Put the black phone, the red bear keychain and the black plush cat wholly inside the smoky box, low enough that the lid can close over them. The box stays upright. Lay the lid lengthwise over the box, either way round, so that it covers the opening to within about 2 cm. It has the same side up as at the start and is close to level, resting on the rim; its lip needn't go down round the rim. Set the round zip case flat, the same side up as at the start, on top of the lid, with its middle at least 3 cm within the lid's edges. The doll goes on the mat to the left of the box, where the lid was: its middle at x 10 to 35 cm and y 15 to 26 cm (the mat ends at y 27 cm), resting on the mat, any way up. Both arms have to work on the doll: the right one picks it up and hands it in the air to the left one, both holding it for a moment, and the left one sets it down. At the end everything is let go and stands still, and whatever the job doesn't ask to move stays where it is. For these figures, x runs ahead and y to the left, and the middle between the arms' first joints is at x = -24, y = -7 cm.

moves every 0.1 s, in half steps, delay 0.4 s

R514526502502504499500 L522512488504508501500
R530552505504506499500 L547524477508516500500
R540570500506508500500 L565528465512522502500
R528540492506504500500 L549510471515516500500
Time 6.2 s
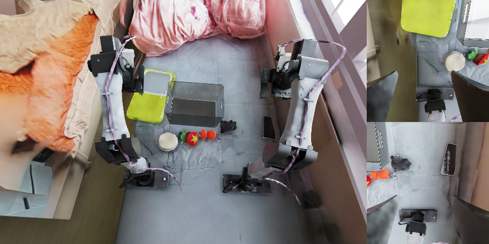C562 R583662361502588547600500495087 L443663369501588547600501497087

R521536492509502498500 L549510471515516500500
R525540499513502498500 L555520471515518500500
R534558498511506499500 L567528464513522500500
R523540494506502500500 L546516472511514499500
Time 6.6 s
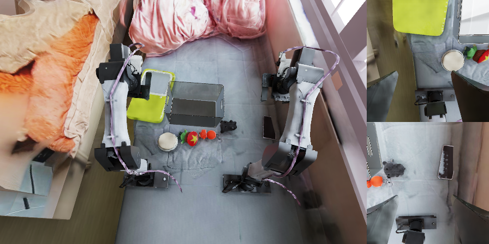C562 R588673363505588547599500490087 L450669366504587549599501488087

R522542496506502500500 L545516474511512499500
R527544502513502500500 L552522474513516500500
R534560500513506500500 L563530465513520500500
R520540496508502500500 L542518473511512499500
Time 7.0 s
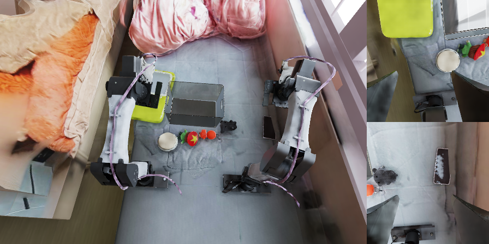C562 R593681364508586551599499486087 L458672362510584553597503478087

R520540498506502500500 L541518475511510499500
R528542504511502499500 L549522475513512500500
R535560502511504499500 L562530467515518500500
R522542496506502500500 L539518476511510499500
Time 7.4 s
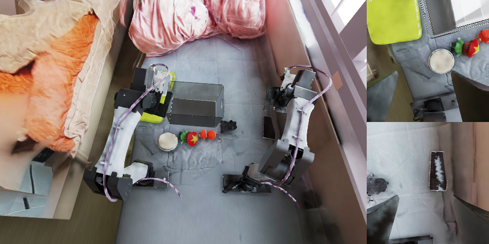C562 R599691365511584554598499482087 L468677358516581556594505466087

R515538498506500502500 L539520476511508499500
R520540504508500500500 L547522475513512500500
R522548503506502502500 L555528469513516500500
R513540498 L535518479511508499500
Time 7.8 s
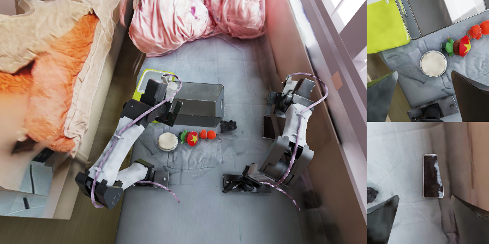C562 R605701365514581557597499477087 L478682352523577559589508455087

R509528498 L527514485511504499500
R508518502504500501500 L525512487511504499500
R508516502 L526512485509506498500
R504516499 L522510488509504498500
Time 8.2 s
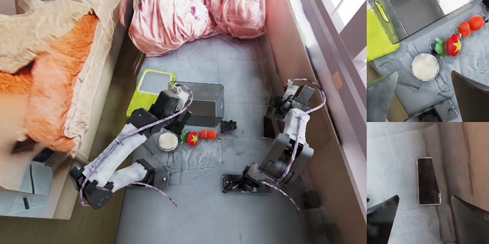C562 R608707366516579560597499475087 L486686348529575560584510447087

R504514499 L519506491507502498500
R504512501 L515506492507502498500
R504512501 L512504495507502498500
R504512501 L512506493505502497500
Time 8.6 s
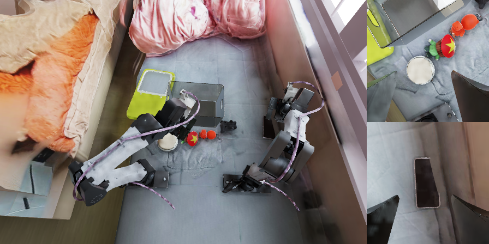C562 R610711366517579560597499474087 L492689345532572561580513442087

R504512499502498501500 L512504493505502497500
R504510499 L512502493505502497500
R502506499 L509500497
R500504500 L504498499
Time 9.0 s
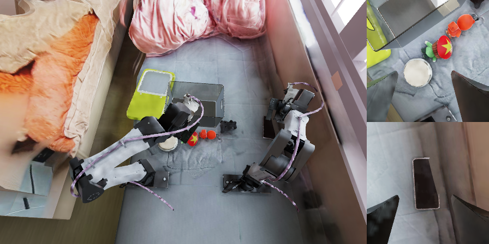C562 R610713366517579560596500473087 L494691344534571562578515440087

hold
hold
hold
hold
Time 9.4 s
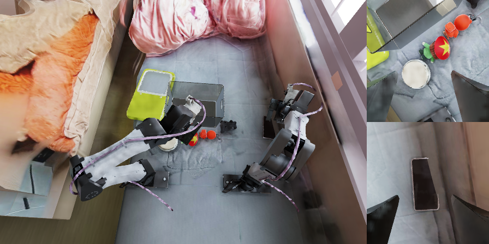C562 R611714366517578560596500473087 L496691343535570562577516438087

hold
hold
hold
hold
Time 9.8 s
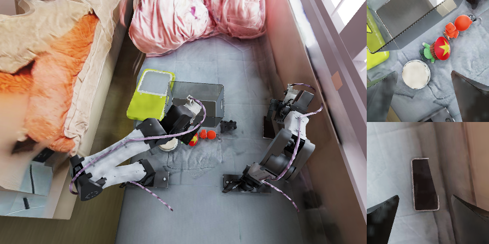C562 R611714366517578560596500474087 L496691343535570562577516439087

hold
hold
R498530493495500503500
R493560488488496505500
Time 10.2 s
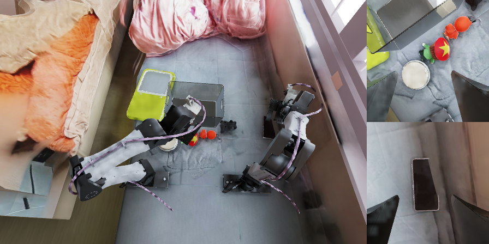C562 R611714366516578560597500474087 L496691343535569563578516439087

R491568483483496507500
R493572488488496505500
R499570498
R497550495
R494542492495498503500
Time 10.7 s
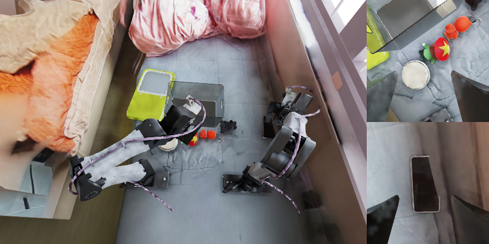C562 R610720365514581558597501475087 L496691343535569563578516439087

R498532499
R500536500
R495542494
R497526497
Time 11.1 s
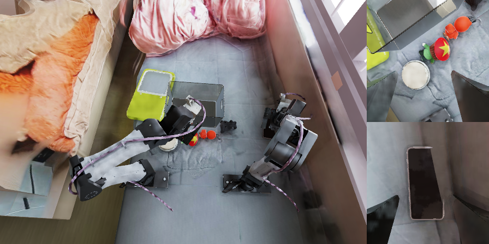C562 R610731364512583555597502476087 L496691343535569563578516439087

R499510498
R497506497
R497506497
R497506497498500501463
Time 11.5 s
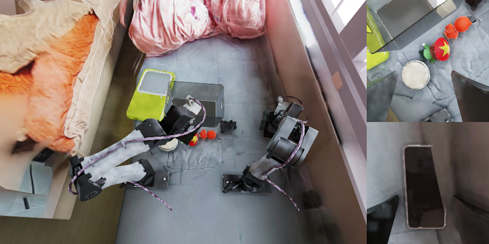C562 R610736364512582556597501477087 L496691343535569563578516439087

R497506497498500501463
R495506496497500503479
R495506496497500503484
R495484496497502503484
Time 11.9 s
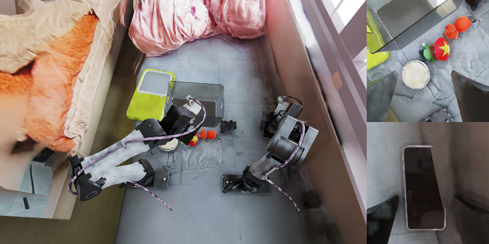C562 R610737364513582556597501477079 L496691343535569563578516439087

R495462496497500503484
R475426507
R460392523503498497490
R444362548509498490490
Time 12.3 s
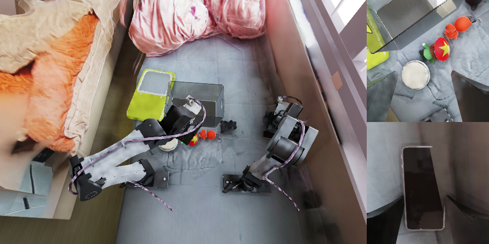C562 R610737364513582556597501477066 L496691343535569563578516439087

R473376563519500485490
R468370564521502485490
R449372549514504490490
R426356553513502491490
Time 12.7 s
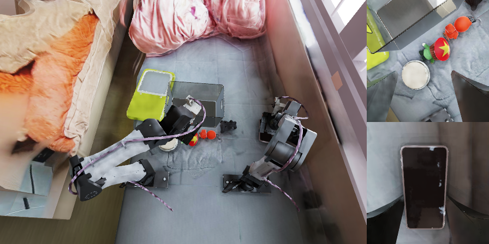C562 R602733359505589545598505479066 L496691343535569563578516439087

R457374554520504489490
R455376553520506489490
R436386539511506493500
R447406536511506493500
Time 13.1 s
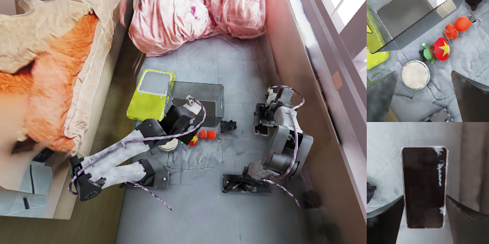C562 R591720363504590543598504483066 L496691343535569563578516439087

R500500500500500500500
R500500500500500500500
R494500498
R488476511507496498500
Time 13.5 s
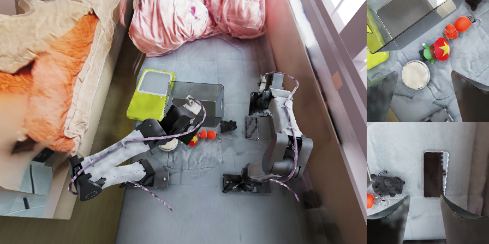C562 R580705369504589546599503487050 L496691343535569563578516439087

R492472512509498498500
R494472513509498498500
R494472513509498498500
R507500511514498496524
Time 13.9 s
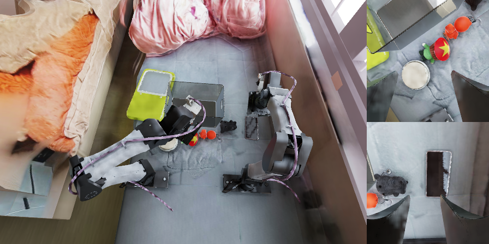C562 R580706368504590543599503485050 L496691343535569563578516439087

R520528508521500494524
R531558495521500492514
R526556477510502495500
R525558478508502494513
R524560489512500495513
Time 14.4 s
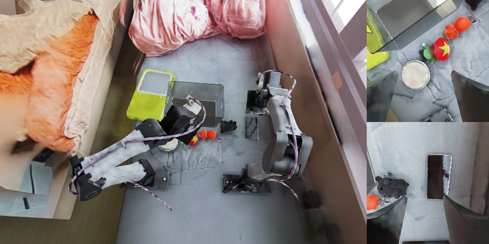C562 R580706371504588548599503486066 L496691343535569563578516439087

R526566485510500495508
R518552481
R511546485
R507544492
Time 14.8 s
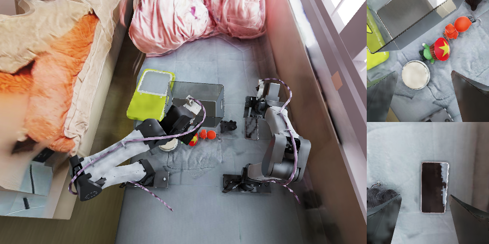C562 R583715371507584555599501486079 L496691343535569563578516439087

R505548489
R505548485
R506532487
R505528489
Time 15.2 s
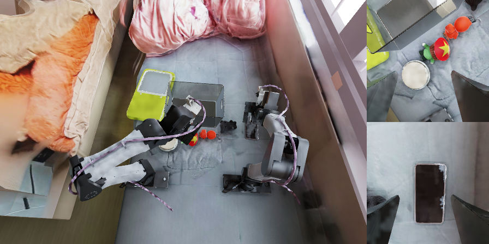C562 R585724370508580560599500486085 L496691343535569563578516439087

R507526492
R505530489
R506530487
R506530487
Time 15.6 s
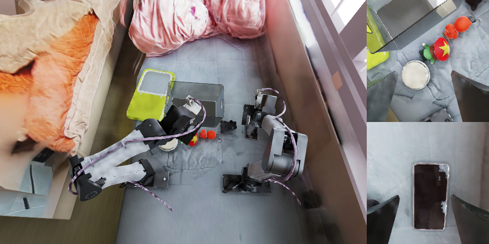C562 R585729370508580559599500486085 L496691343535569563578516439087

R506526487
R506520487
R506514487
R507510490
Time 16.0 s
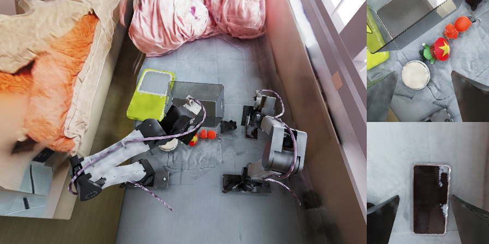C562 R585732370508580559599500486085 L496691343535569563578516439087

R507510490
R507510490
R505508491
R502506494
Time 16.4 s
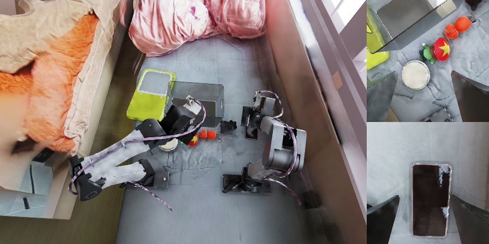C562 R585733370508580559599500487085 L496691343535569563578516439087

hold
hold
hold
hold
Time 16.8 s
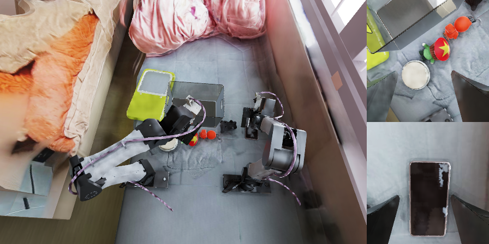C562 R586734369508581558599500486085 L496691343535569563578516439087

R504506495498502499500
R505510491
R506512487496504501500
R506512487496504501500
R506512487496502501500
R506512487494502500500
R505510491
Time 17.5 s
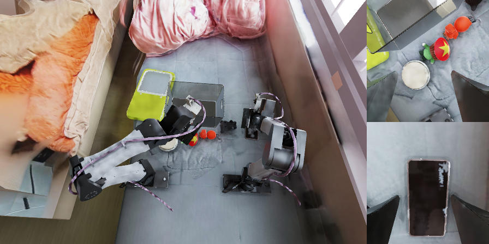C562 R586736368509581558599500485085 L496691343535569563578516439087

R502508492
R500508492
R500508492
R500508492
